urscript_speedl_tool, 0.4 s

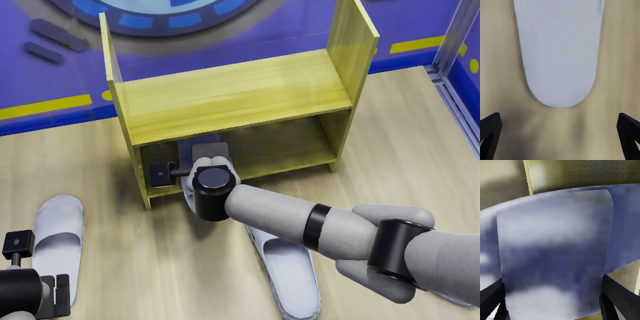R -57 837 515, -6 89 45, -8 -45 89, 62. L -349 860 274, -3 95 30, 99 -1 14, 89. Camera 941, 0 84 55, 100 0 0

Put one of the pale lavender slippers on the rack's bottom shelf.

speedl(in_tool([0.000, 0.001, 0.000, -0.01, 0.00, 0.00]), a=5) # right
rq_move(1) # right
speedl(in_tool([0.000, 0.000, 0.000, 0.00, 0.00, 0.00]), a=5) # left
rq_move(0) # left
